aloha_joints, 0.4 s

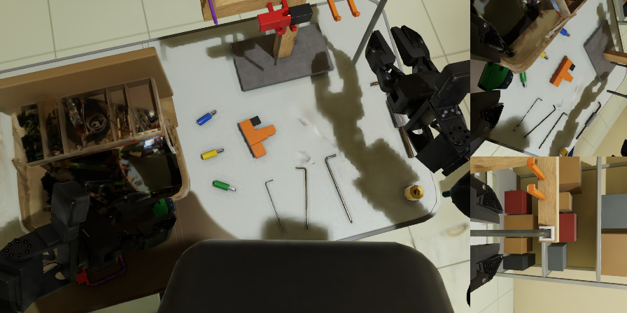R joints 34 -52 -6 -128 -47 0 -27, 467 -349 170, 98 -1 -17, -1 -100 1, 26. L joints 36 48 24 -152 53 63 -27, 243 146 111, 26 -70 -67, -75 -58 32, 37. Camera 156 24 780, 23 -5 -97, -23 -97 0
[0.637, 0.840, 0.427, -2.656, 0.923, 1.099, -0.479, 0.45, 0.601, -0.903, -0.106, -2.233, -0.821, -0.005, -0.463, 0.32]

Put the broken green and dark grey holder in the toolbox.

[0.428, 0.794, 0.389, -2.617, 1.087, 1.305, -0.313, 0.00, 0.601, -0.902, -0.106, -2.233, -0.821, -0.005, -0.463, 0.32]
